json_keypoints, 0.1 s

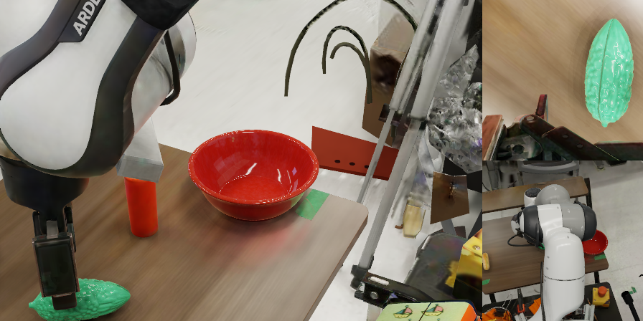R 635 22 49, 3 -1 -100, -71 70 -3, 88. Camera 200 389 556, 43 -70 -56, -85 -52 0
{"arm": {"points": [631.5, 23.2, 168.6, 673.3, -15.4, 50.0, 596.7, 60.0, 47.2]}}

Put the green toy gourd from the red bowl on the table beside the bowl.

{"arm": {"points": [620.0, 23.5, 243.0, 658.2, -14.5, 122.9, 581.2, 61.1, 123.0]}}
